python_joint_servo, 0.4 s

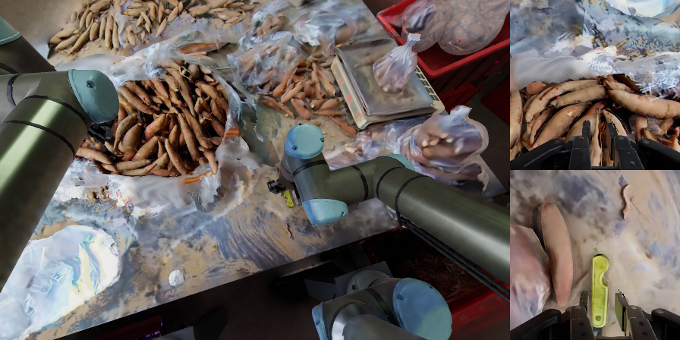R joints 90 -91 138 -137 -90 1, 362 -159 822, 1 1 -100, 1 100 1, 31. L joints 77 -77 92 -105 -91 9, 588 294 995, 0 0 -100, 36 93 0, 20. Camera 161 -3 1536, 38 -10 -92, -28 -96 -1
right.servo_j([1.562, -1.596, 2.403, -2.392, -1.577, 0.015])
right.gripper.move(0.031)
left.servo_j([1.349, -1.352, 1.605, -1.836, -1.582, 0.163])
left.gripper.move(0.020)

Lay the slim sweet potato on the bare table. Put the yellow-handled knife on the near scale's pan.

right.servo_j([1.562, -1.544, 2.426, -2.467, -1.576, 0.015])
left.servo_j([1.349, -1.337, 1.649, -1.892, -1.582, 0.163])
